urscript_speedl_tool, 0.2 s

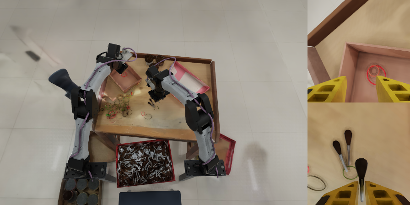R 40 899 486, -6 99 8, 85 1 53, 7. L -181 865 705, 15 79 60, 75 31 -59, 33. Camera 970, 2 89 46, 100 -2 0

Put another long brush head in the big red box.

speedl(in_tool([0.000, 0.000, 0.000, 0.00, -0.01, 0.00]), a=5) # right
rq_move(255) # right
speedl(in_tool([0.000, 0.000, 0.000, 0.00, 0.00, 0.00]), a=5) # left
rq_move(168) # left
